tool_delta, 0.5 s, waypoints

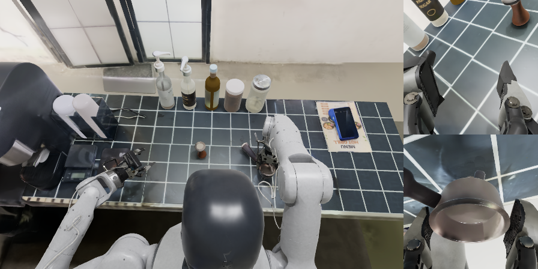R 282 994 344, 2 94 -33, 95 -12 -30, 78. L -230 906 373, 68 27 69, 58 39 -72, 59. Camera 1070, -1 89 47, 100 1 0

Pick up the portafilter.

R507485494482507445459 L549565574480506481501
